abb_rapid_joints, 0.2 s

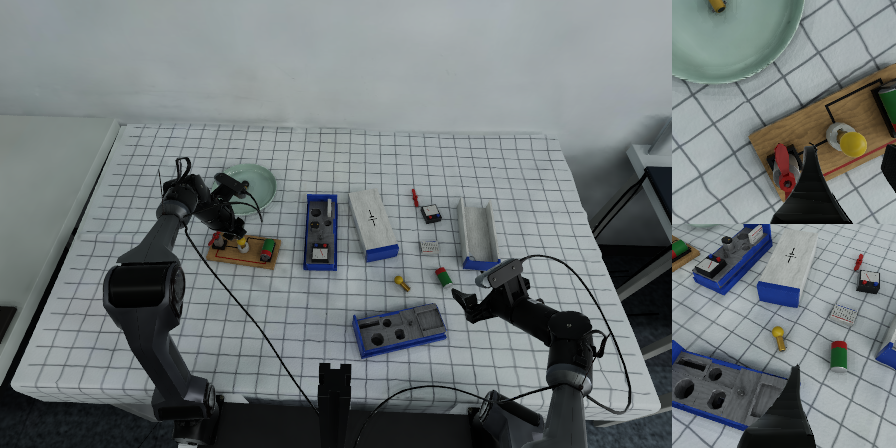R joints -28 52 -28 59 55 -88, 237 -246 167, 66 43 -62, 54 -84 -1, 71. L joints 6 103 -76 -15 55 45, 396 290 93, 22 -17 -96, -54 -84 2, 47. Camera -133 21 928, 55 2 -83, 5 -100 1
T_ROB_R: MoveAbsJ [-27.5,51.6,-27.6,58.8,55.0,-87.7], vmax, fine, tool0;
T_ROB_R: g_MoveTo 71.4;
T_ROB_L: MoveAbsJ [6.1,102.8,-75.8,-15.2,54.7,44.7], vmax, fine, tool0;
T_ROB_L: g_MoveTo 47.0;

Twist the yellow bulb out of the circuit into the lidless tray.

T_ROB_R: g_MoveTo 70.3;
T_ROB_L: MoveAbsJ [5.1,101.6,-73.1,-14.4,53.1,45.7], vmax, fine, tool0;
T_ROB_L: g_MoveTo 48.0;
